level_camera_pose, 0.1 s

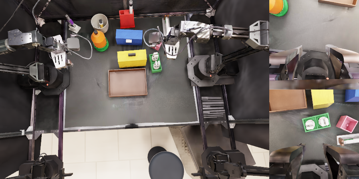R 163 792 352, -13 99 1, 6 -1 100, 31. L -321 767 302, 15 99 3, 21 0 -98, 47. Camera 1020, 0 98 19, 100 0 0
R541698338487599501506499600031 L420692325515599503521500402047

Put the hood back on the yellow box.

R550694336486599503508499600032 L420692325515599503521500402046
